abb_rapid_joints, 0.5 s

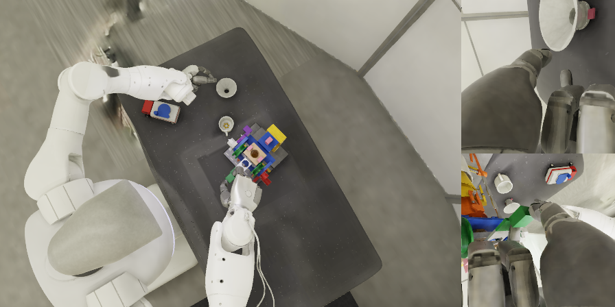R joints 142 -39 -48 115 -41 -4 -12, 422 -12 306, -7 43 -90, -98 -21 -2, 23, tips -47 -82 194, -44 -111 194, -23 -77 97, -4 -81 91, 15 -88 82. L joints 99 -51 -48 75 32 -34 -10, 574 395 69, 69 -44 -57, -6 75 -66, 25, tips -43 81 196, -42 115 196, -21 75 100, -1 76 94, 18 83 84. Camera 385 -87 1322, 8 14 -99, 87 -50 0
T_ROB_R: MoveAbsJ [142.2,-38.5,-48.0,115.0,-41.1,-3.9,-11.9], vmax, fine, tool0;
T_ROB_R: g_MoveTo 22.7;
T_ROB_R: Set_thumb [-47.3,-81.6,194.3];
T_ROB_R: Set_index [-43.8,-110.8,193.6];
T_ROB_R: Set_middle [-23.1,-77.4,96.7];
T_ROB_R: Set_ring [-3.6,-80.5,90.8];
T_ROB_R: Set_little [15.5,-87.7,82.0];
T_ROB_L: MoveAbsJ [99.3,-51.2,-47.5,75.2,32.1,-34.2,-9.6], vmax, fine, tool0;
T_ROB_L: g_MoveTo 24.9;
T_ROB_L: Set_thumb [-43.2,80.7,196.3];
T_ROB_L: Set_index [-42.2,114.6,195.9];
T_ROB_L: Set_middle [-20.6,75.4,100.5];
T_ROB_L: Set_ring [-1.0,76.1,94.2];
T_ROB_L: Set_little [18.2,82.8,84.5];

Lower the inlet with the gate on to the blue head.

T_ROB_R: MoveAbsJ [141.4,-37.6,-47.6,113.3,-40.8,-3.5,-11.2], vmax, fine, tool0;
T_ROB_R: g_MoveTo 0.0;
T_ROB_R: Set_index [-43.7,-110.6,193.5];
T_ROB_L: g_MoveTo 24.6;
